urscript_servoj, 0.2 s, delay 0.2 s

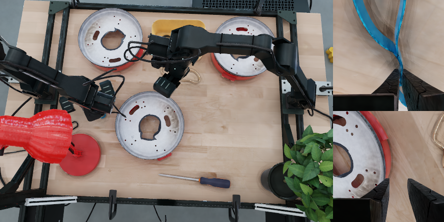R joints -8 128 115 -71 -15 25, 21 -5 125, -23 14 -96, 82 -51 -27, 20. L joints -15 86 34 -45 -11 51, -9 297 18, 22 9 -97, -40 92 0, 3. Camera -273 17 1012, 22 0 -98, 3 -100 1
servoj([-0.1387, 2.2314, 2.0137, -1.2448, -0.2534, 0.4280]) # right
rq_move(191) # right
servoj([-0.2535, 1.5067, 0.5852, -0.7933, -0.1855, 0.8883]) # left
rq_move(246) # left

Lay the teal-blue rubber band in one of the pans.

servoj([-0.3165, 2.1663, 1.9616, -1.2078, -0.0257, 0.0428]) # right
rq_move(189) # right
servoj([-0.2452, 1.4440, 0.7125, -0.9963, -0.1867, 0.8759]) # left
rq_move(255) # left
